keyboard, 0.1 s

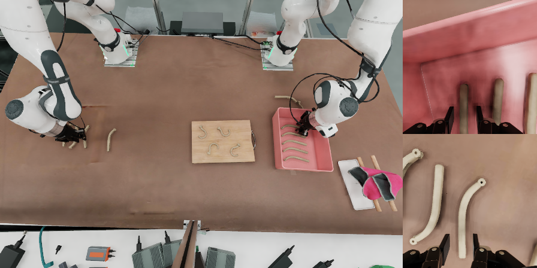R -639 891 268, 0 100 0, 95 1 30, 35. L 548 911 347, 4 99 13, -27 14 -95, 35. Camera 932, 0 95 32, 100 0 0

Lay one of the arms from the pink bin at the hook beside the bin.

L> x35
